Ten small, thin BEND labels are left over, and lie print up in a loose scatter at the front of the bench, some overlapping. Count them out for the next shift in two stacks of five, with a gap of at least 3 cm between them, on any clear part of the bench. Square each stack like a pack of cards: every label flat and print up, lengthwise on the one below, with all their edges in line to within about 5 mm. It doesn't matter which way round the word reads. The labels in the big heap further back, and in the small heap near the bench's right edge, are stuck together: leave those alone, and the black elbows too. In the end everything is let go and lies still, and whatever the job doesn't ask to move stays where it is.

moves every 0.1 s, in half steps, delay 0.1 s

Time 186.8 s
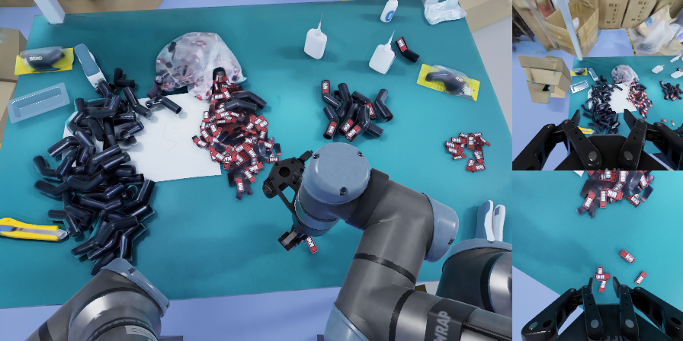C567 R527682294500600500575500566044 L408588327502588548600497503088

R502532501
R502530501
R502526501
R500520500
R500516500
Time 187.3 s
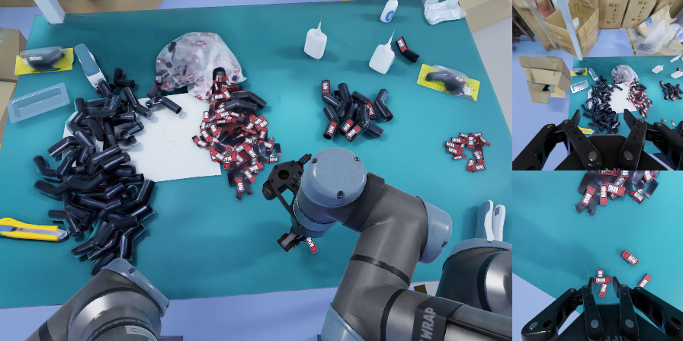C567 R527686295500600500575500566044 L408588327502588548600497503088

R500510500
R500506500
R500504500
hold
hold
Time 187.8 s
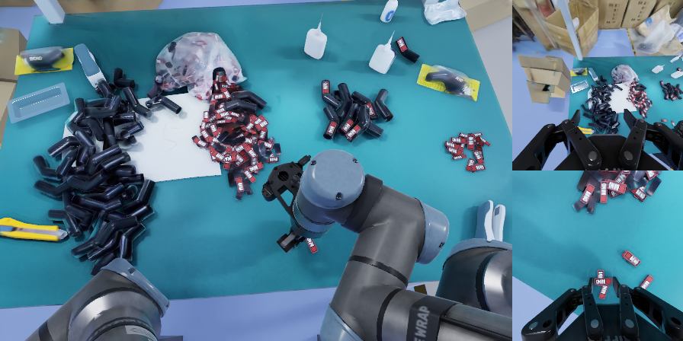C567 R527687295500600500575500566044 L408588327502588548600497503088

hold
hold
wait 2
R500500500500500500489
R500500500500500500489
R500500500500500500489
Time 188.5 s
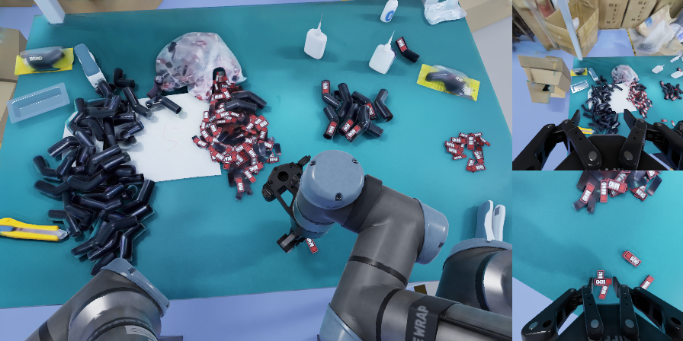C567 R527688295500600500575500566044 L408588327502588548600497503088

hold
R500492500500500500494
R500482500
R508470506500490500500
R512460512499478502500
